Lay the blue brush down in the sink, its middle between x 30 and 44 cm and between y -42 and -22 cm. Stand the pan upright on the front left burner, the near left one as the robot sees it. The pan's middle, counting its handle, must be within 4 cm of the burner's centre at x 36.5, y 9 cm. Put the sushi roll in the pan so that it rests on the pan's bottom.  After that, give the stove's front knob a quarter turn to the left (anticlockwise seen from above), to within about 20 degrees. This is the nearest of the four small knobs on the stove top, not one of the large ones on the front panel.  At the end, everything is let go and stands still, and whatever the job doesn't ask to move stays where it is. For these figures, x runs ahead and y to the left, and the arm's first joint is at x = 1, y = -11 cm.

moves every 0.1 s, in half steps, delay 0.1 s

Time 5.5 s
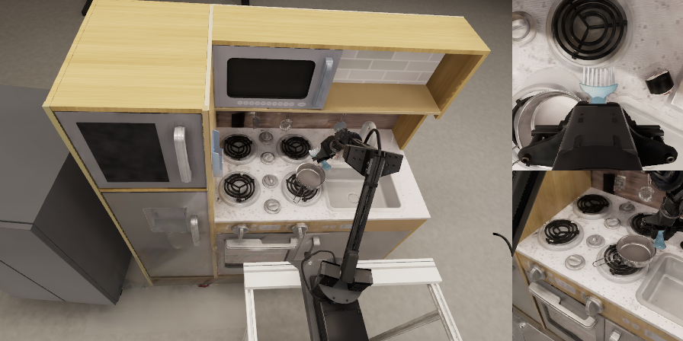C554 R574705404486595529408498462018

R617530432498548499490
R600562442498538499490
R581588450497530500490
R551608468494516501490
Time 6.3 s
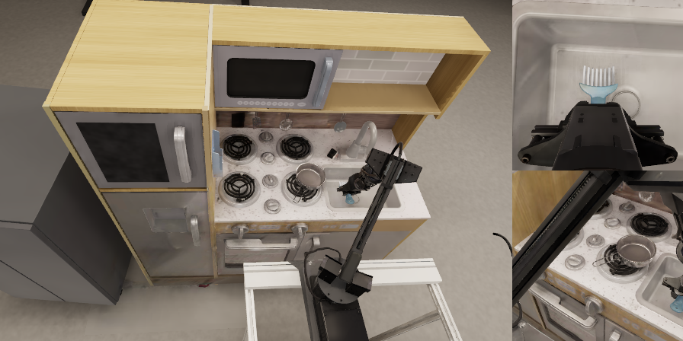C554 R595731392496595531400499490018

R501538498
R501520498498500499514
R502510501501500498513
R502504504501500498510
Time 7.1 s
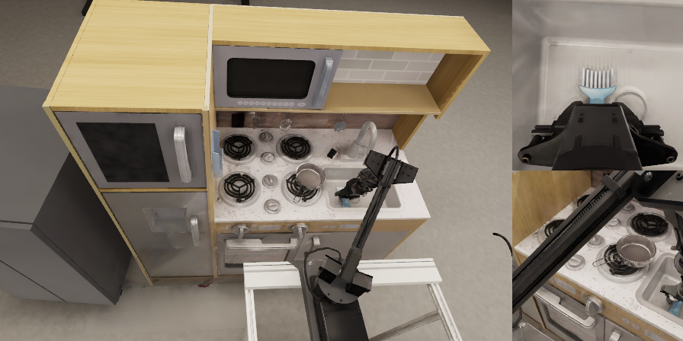C554 R595736392496595531400499490030

hold
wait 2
R500486500
R500474497497500500500
R496438495494500501500
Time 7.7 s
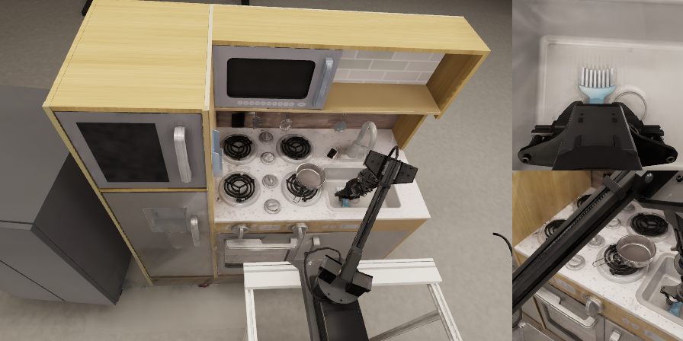C554 R596735392497595530400500491030

R493406492493498500500
R479382492491504498500
R464372491490510500500
R428390490486522505500
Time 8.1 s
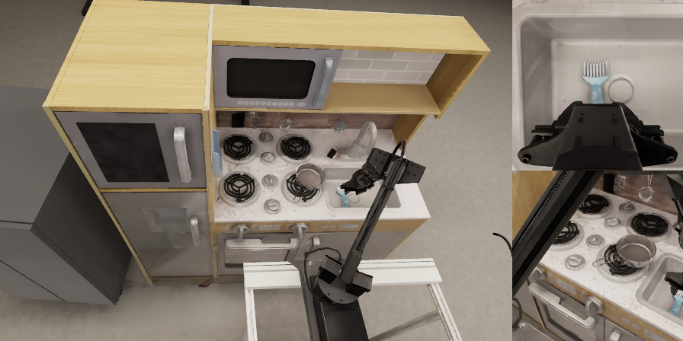C554 R594716388498598521400499498030

R399410488484534505500
R375440485482534504500
R361456483480536503500
R363480477480532503500
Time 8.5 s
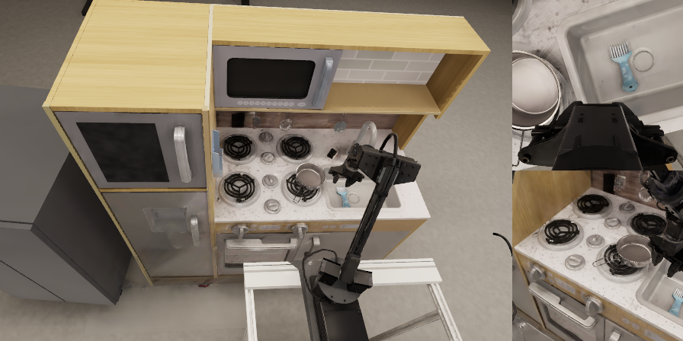C554 R576703385500600509406497534030

R367496472482526501500
R391516472486514499506
R412526478491502498506
R444526481
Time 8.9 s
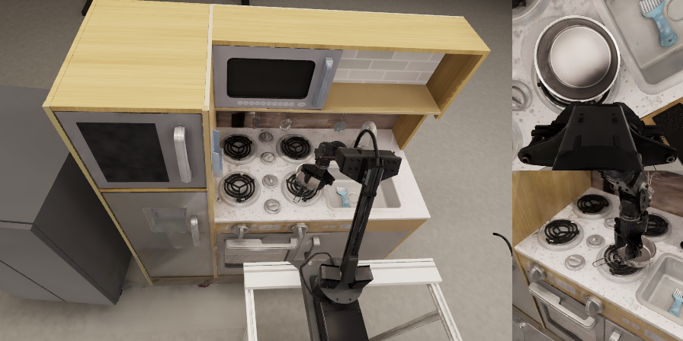C554 R556704382501600501413500550035

R465524487
R483514490
R492506491
R496502495
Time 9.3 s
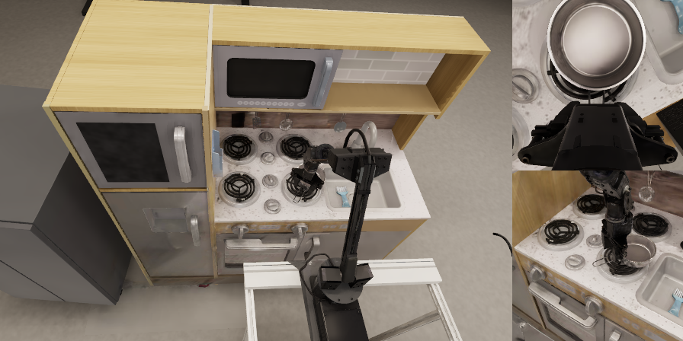C554 R552707380501600500412501548035

R498504493
R496502495
R498502496
hold
hold
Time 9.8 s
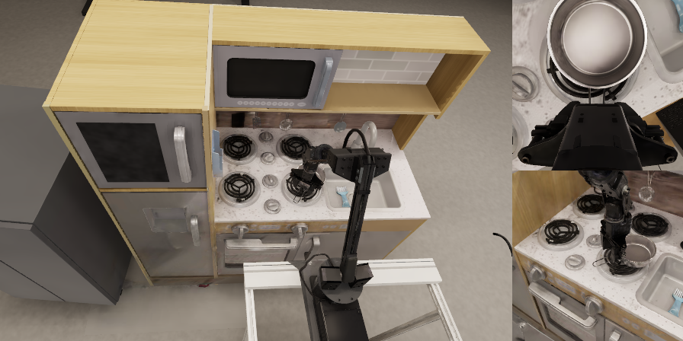C554 R552707380501600499412501548035

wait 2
R500512503
R501522506
R502528504499500502496
R502526504
R501514506500502500466
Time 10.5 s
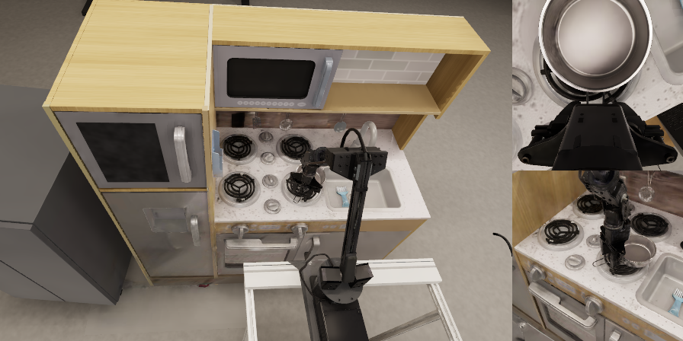C554 R552712379501600498412502548032

R501504506500502500468
R501498506502500501482
R502500507502500501482
R501500506502500501482
R501480506
R503462502
R502456501
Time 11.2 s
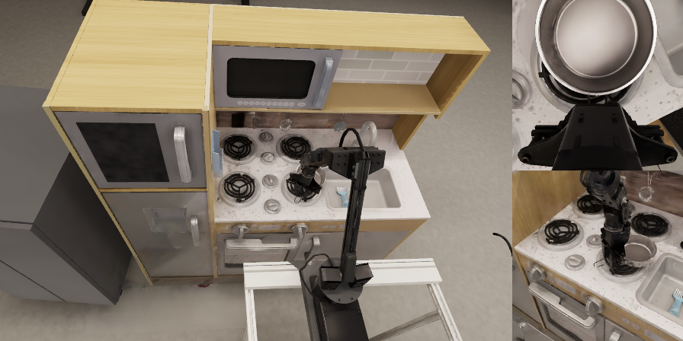C554 R552712380501600497412502548019

R502452504
R500470503
R502484501
R500492500
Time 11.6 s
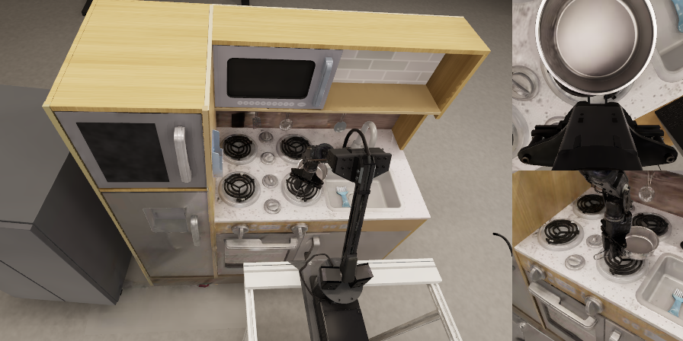C554 R552707380501600499412502548019

R502492501
R501494498
R501494498
R500494500
hold
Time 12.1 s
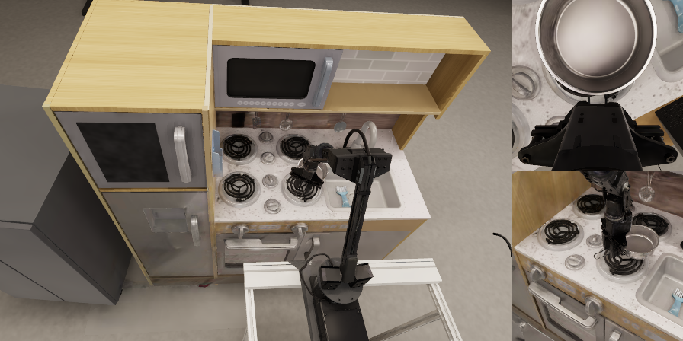C554 R552706380501600499412501548019

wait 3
R487500498500496500490
R475500497498492499490
R443502490498480499490
R409504485500470500490
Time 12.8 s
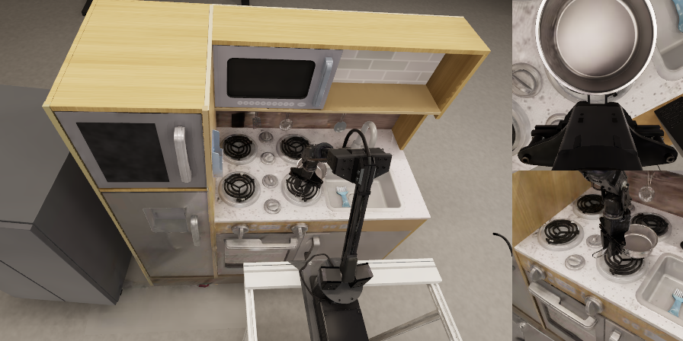C554 R549705379501600498410502544019

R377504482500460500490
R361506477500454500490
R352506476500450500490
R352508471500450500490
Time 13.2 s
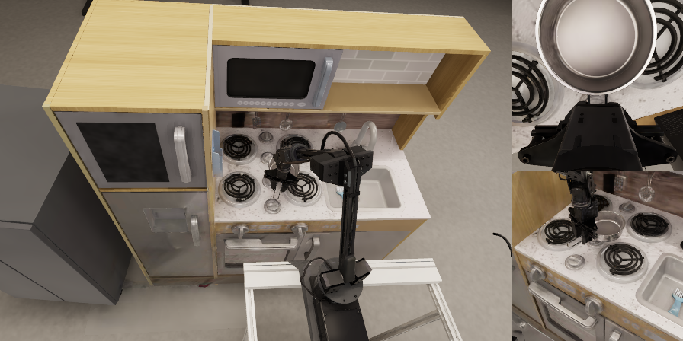C554 R526705377501600500402501519019

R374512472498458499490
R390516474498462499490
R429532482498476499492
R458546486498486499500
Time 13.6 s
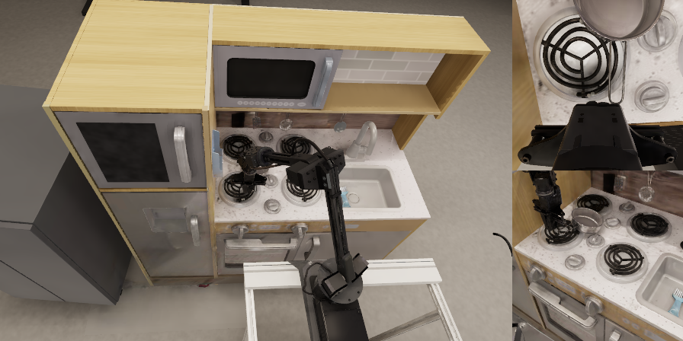C554 R506706374500600500400500497000

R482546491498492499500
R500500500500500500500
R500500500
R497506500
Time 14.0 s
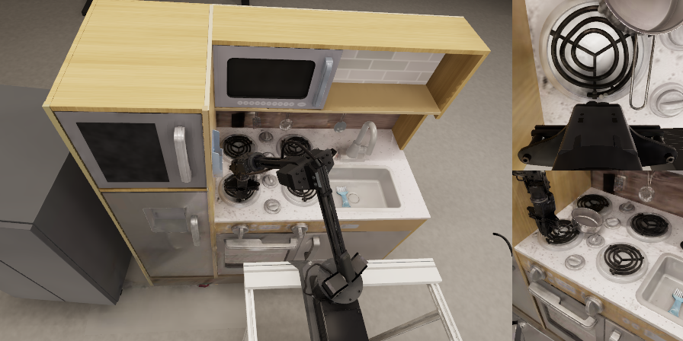C554 R505709373501600499400501496000

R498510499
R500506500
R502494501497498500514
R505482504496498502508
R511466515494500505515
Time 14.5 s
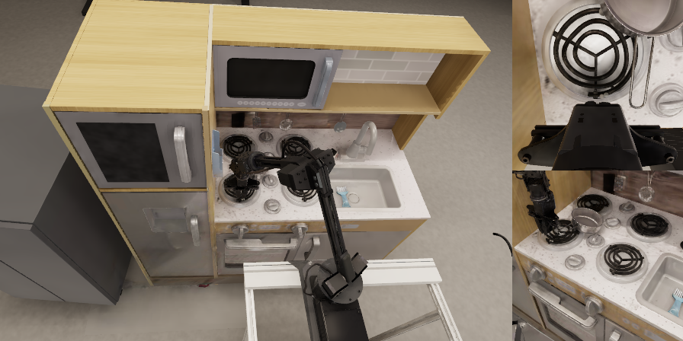C554 R505709372502600498400501494009

R515456521488502509509
R531468545484506515518
R548488563479510519512
R558510570478514516513
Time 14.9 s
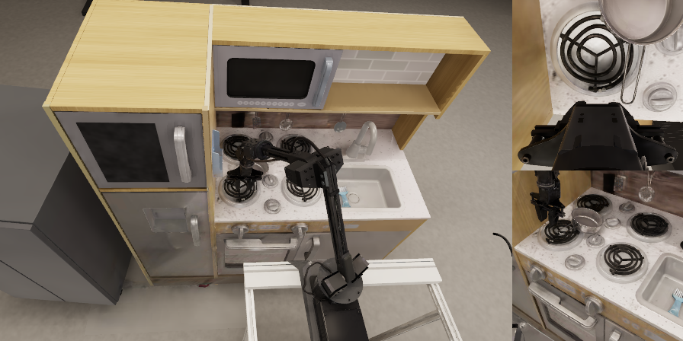C554 R507701377493599489401492493026

R560530564478512513508
R546536542483508510505
R531534525489506505500
R517520510494504501500
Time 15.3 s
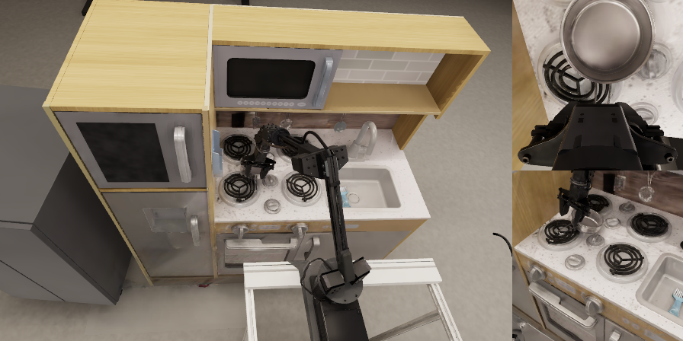C554 R515704388484596477401483500036

R505512504
R500508500
R500508500
R500508500
R501506498
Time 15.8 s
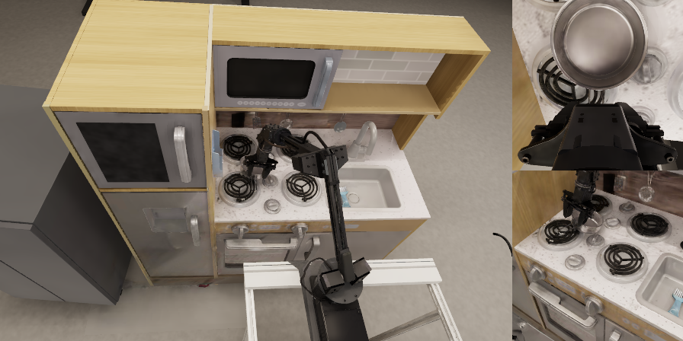C554 R516705388483596477401483501036

R503506500
hold
hold
hold
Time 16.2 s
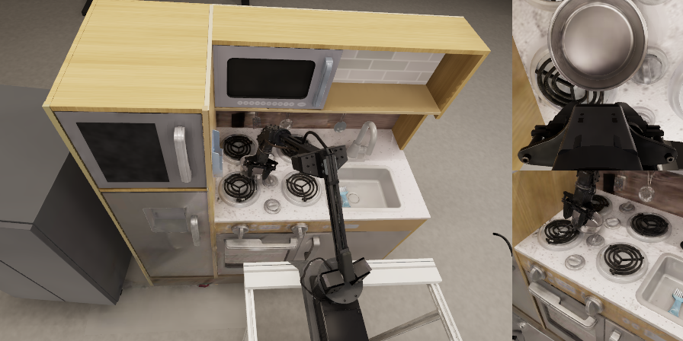C554 R516706388483596476401483501036

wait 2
R497508498
R493516492
R489526487498502499500
R487532488498504499500
R489530487
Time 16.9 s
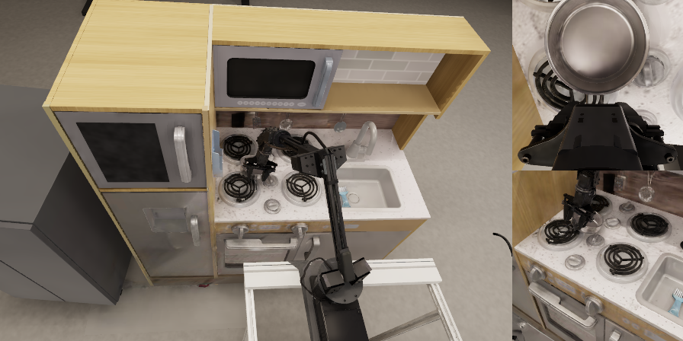C554 R516709388482596476402482502036

R488524486498502499500
R490512490500502497464
R493506492500500497464
R495504494500500500478
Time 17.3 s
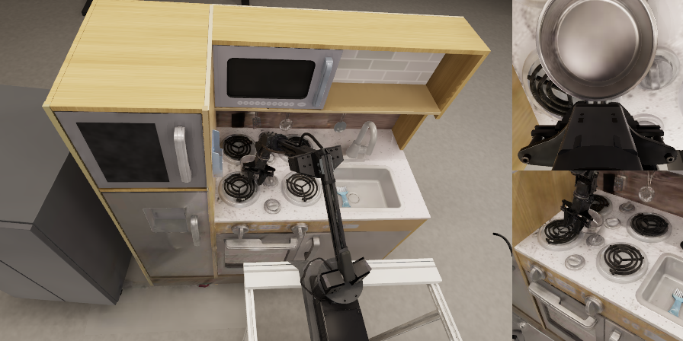C554 R515711387482595476402483504019

R496502495500500500481
R496502495500500500481
R495502496501500498481
R497494498508500493490
R498484499515500486490
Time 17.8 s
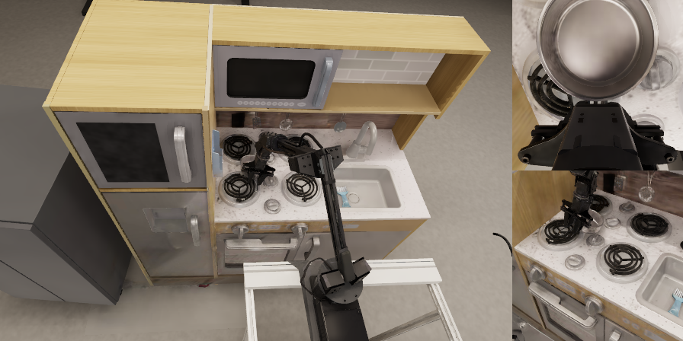C554 R514712387483596478401484505019

R495476496523496482490
R492474494528496478490
R488476496526496482490
R484478498522496487490
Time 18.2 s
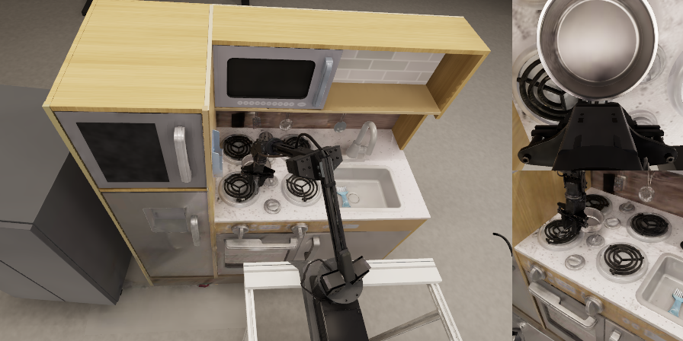C554 R515710385498600491400499503019

R487484501515498493490
R492488501508498499490
R498490503
R499492504
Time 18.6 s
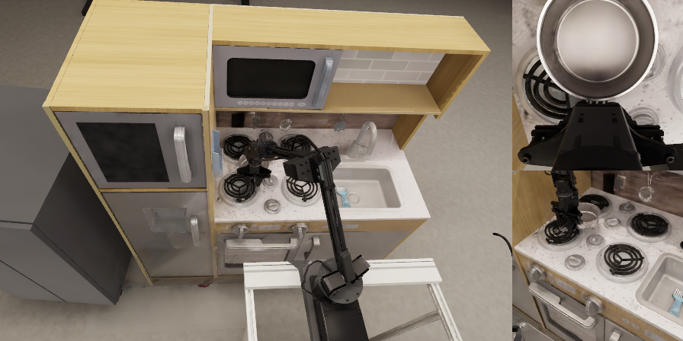C554 R514710384502600496400502502019

R498490506
R500490507
R499494504
R500496503
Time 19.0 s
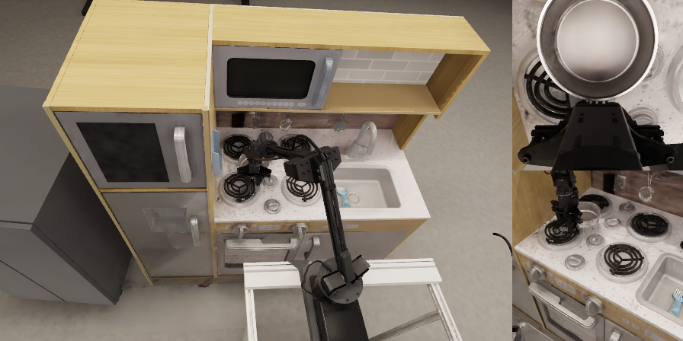C554 R514709385502600498400502502019

hold
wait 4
R491502488499498502490
R482502477500494500490
R468504456498490499490
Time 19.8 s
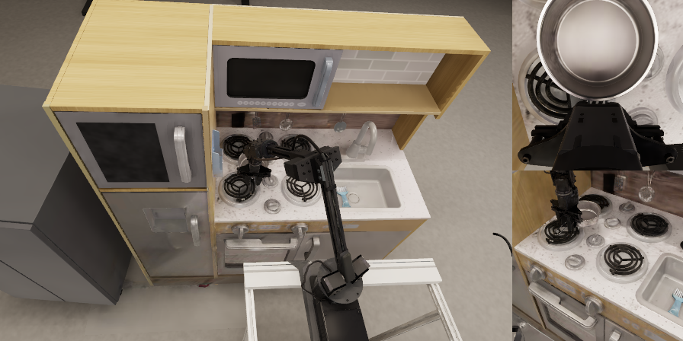C554 R513709383502600498400502501019

R455502440500486500490
R455512442500486500490
R461522449500488500490
R477526471500492500490
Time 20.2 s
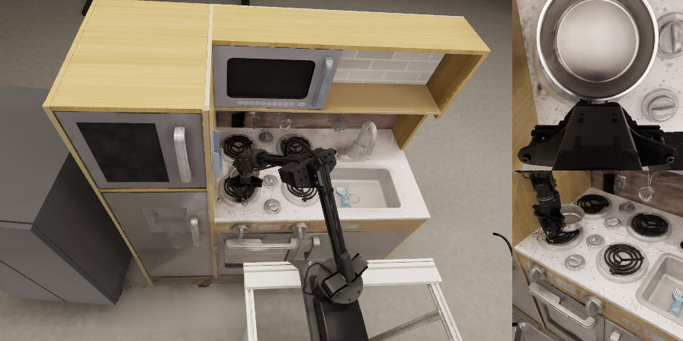C554 R505711374501600499400501495019

R492528487
R499520494498498499514
R504514495497500498513
R501506498498500499511
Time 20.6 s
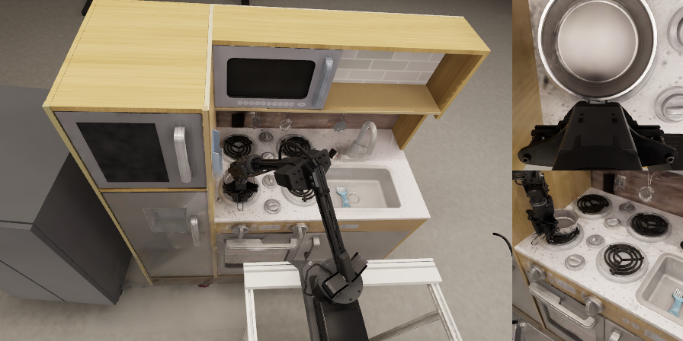C554 R504713372501600500400501493030

R501506498
R502506497
R502506497
hold
R501504498
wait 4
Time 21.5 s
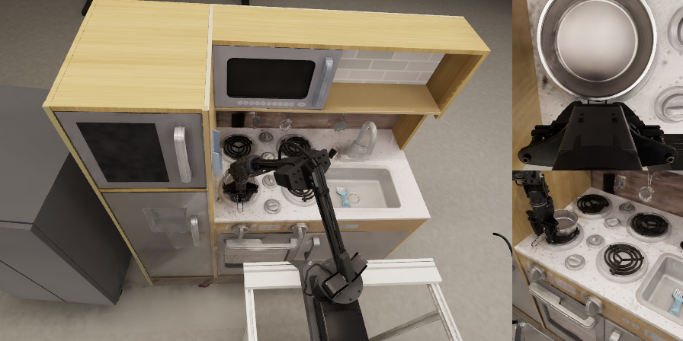C554 R504713372501600499400501493031

hold
R502488501
R503474502
R510456507499502502509
R516442512502504501509
R540456530502512501506
R570478546502520501500
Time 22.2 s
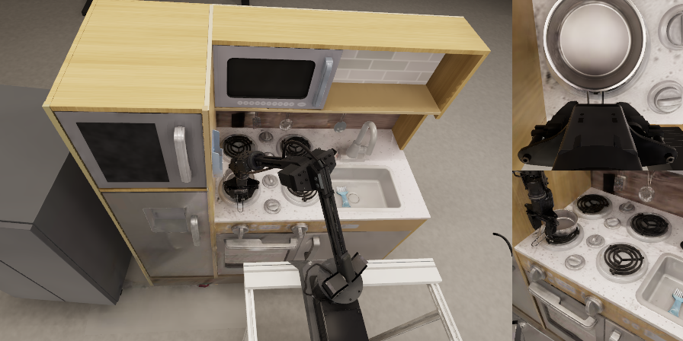C554 R506706373501600499400501495040

R604494564500528500500
R622498574500536500500
R634500578500538500500
R635502579500538500500
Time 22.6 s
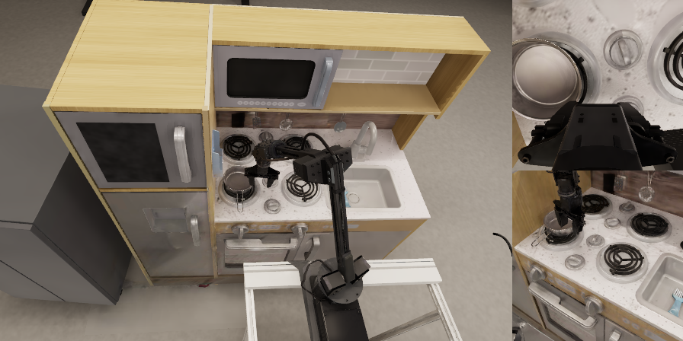C554 R524705386501600500401501513040

R636502578500538500506
R636506575497538500506
R636506572497538500505
R636508572500538500500
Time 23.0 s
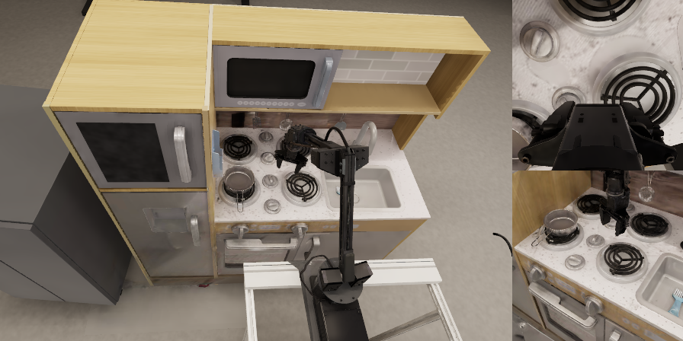C554 R547705401501600499406501535047

R635510569500538500500
R633510565497536500500
R622514560505532496500
R610518553514528491500
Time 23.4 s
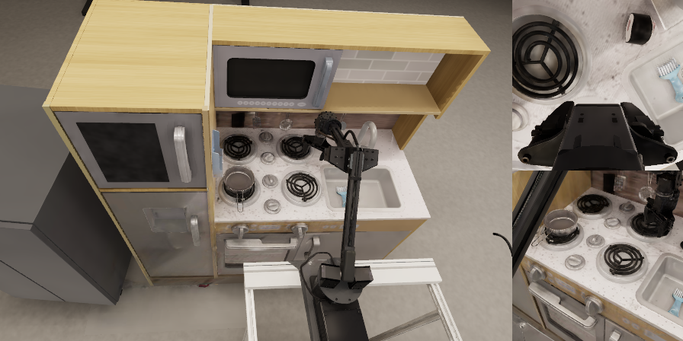C554 R566705414503600500414503550047

R500500500500500500500
R500500500500500500500
R497498508
hold
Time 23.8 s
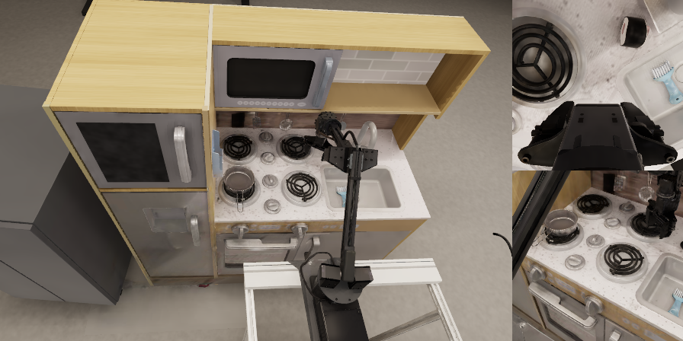C554 R565706413504600498413505549047

hold
R512498504509504494500
R523500509518508489500
R549510518534514480500
R568506530549516474500
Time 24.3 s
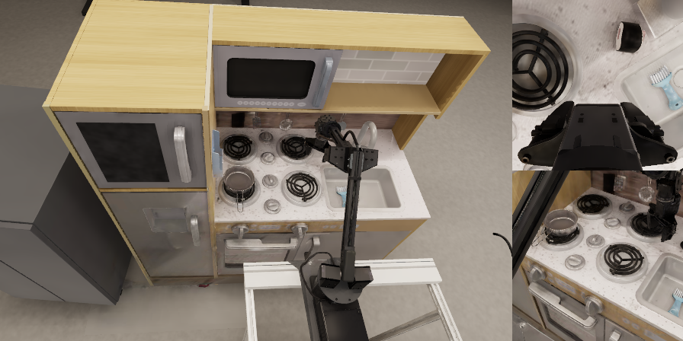C554 R568708415512599511415505552047

R571510532541516478500
R568512532531514485500
R551512525519510491500
R537514514508506496500
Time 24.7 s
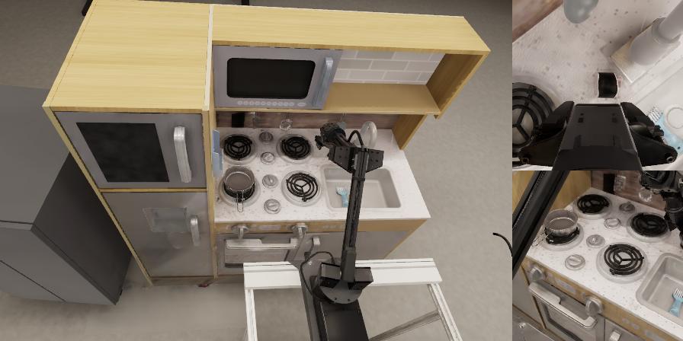C554 R579710421526591532420502560047

R521506508504504498500
R512500504
R508498503
R508498503
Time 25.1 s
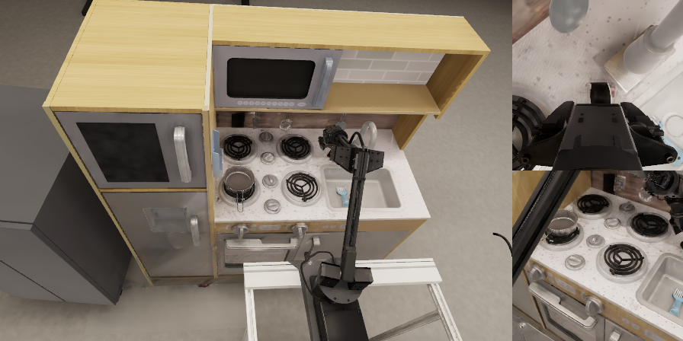C554 R581711422527590533420502561047

R508498503
R506498502
R506498502
R504500501
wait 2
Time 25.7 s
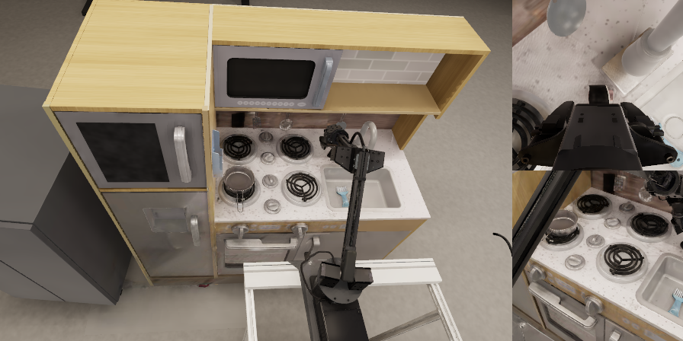C554 R582711422527590533421501561047

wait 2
R502508501
R505516506
R510528507
R512538507
R512532504
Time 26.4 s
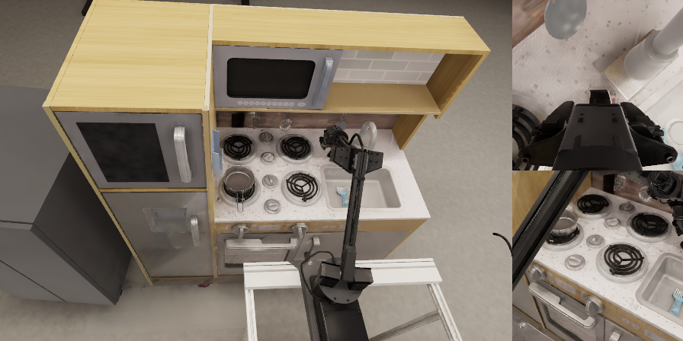C554 R583714424527590534421501561047

R510526503
R506512502500500500460
R501506498500500500460
R500500500500500500466
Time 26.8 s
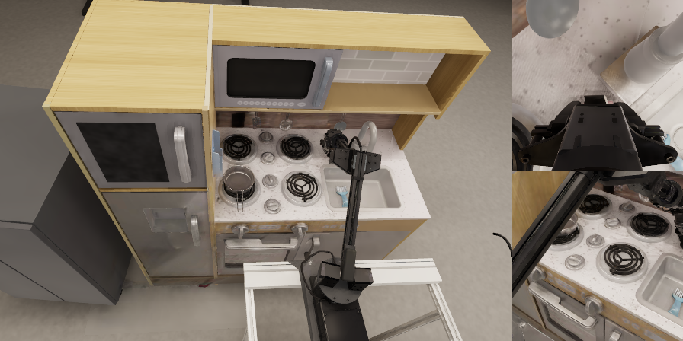C554 R585717425528590534422501562031

R498500499500498500470
R500500497500498500470
R500502497499500502470
R497488498
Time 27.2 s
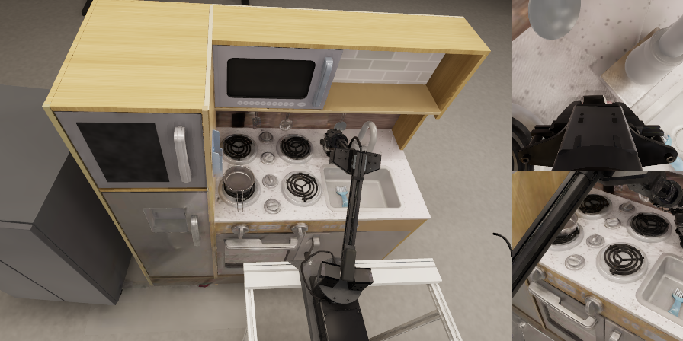C554 R585717425527590535421500562031

R494474495
R477462488
R462446487
R464454488
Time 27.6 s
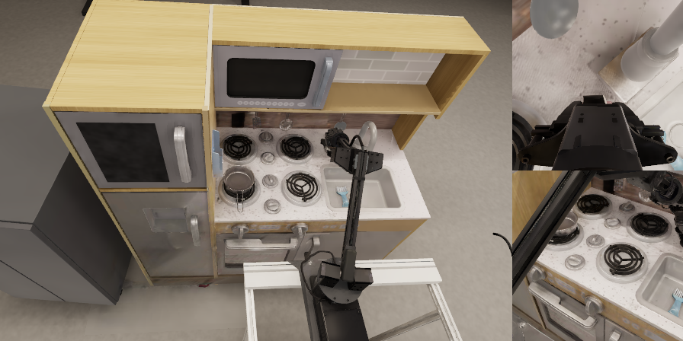C554 R584713423527590533422500563031

R462468494
R474486495
R486494495
R492496497
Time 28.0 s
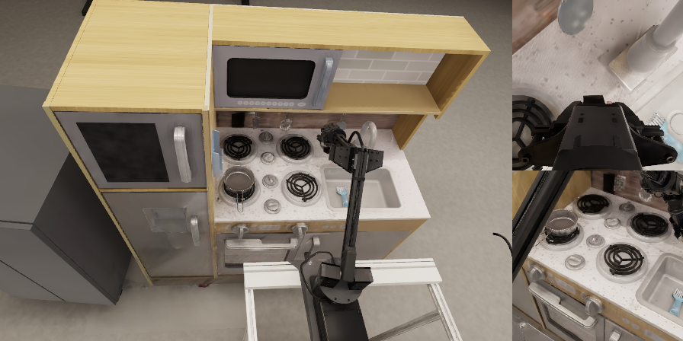C554 R579709423527590535421500562031

R494498498
R494496498
R495498496
R496498499
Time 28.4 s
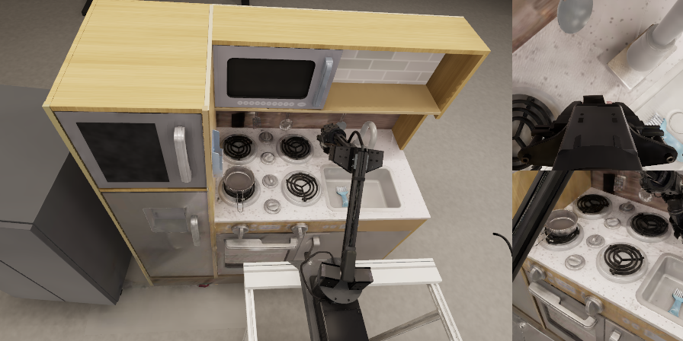C554 R579709422527590534422500562031

R496498499
hold
hold
hold
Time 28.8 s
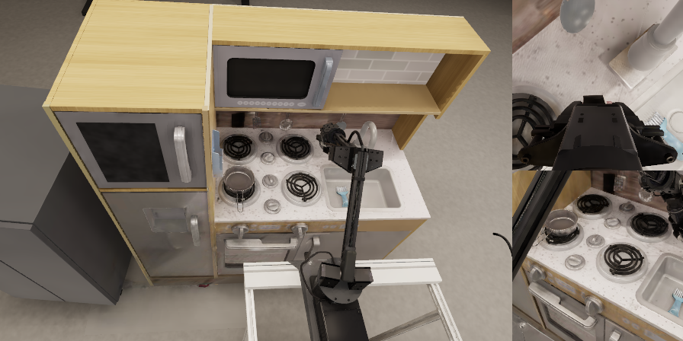C554 R579709422527590534421500562031

hold
R487500491499502502490
R474498481498504503490
R442490465494506508490
R413484449493510512490
R392480441491512516490
